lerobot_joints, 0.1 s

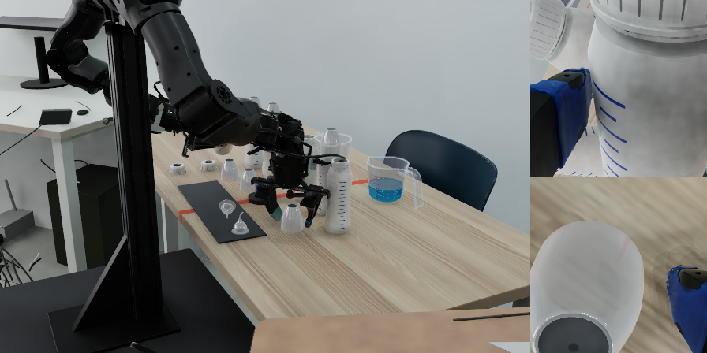R joints 16 36 -43 74 35 11 -51, 265 -175 20, 20 14 -97, 58 -81 0, 58. L joints 23 -38 37 100 32 23 6, 236 101 137, 89 -34 -30, -43 -45 -78, 47. Camera -270 -1127 508, 42 84 -34, 90 -45 0
{"right_j1.pos": 16.3, "right_j2.pos": 36.5, "right_j3.pos": -42.7, "right_j4.pos": 73.5, "right_j5.pos": 35.0, "right_j6.pos": 10.8, "right_j7.pos": -50.8, "right_grip.pos": 63, "left_j1.pos": 22.5, "left_j2.pos": -38.2, "left_j3.pos": 36.8, "left_j4.pos": 100.2, "left_j5.pos": 32.4, "left_j6.pos": 23.4, "left_j7.pos": 6.3, "left_grip.pos": 51}

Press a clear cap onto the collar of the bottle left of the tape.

{"right_j1.pos": 16.3, "right_j2.pos": 36.2, "right_j3.pos": -42.8, "right_j4.pos": 73.2, "right_j5.pos": 34.9, "right_j6.pos": 10.7, "right_j7.pos": -50.5, "right_grip.pos": 63, "left_j1.pos": 22.5, "left_j2.pos": -38.2, "left_j3.pos": 36.8, "left_j4.pos": 100.2, "left_j5.pos": 32.4, "left_j6.pos": 23.4, "left_j7.pos": 6.3, "left_grip.pos": 31}
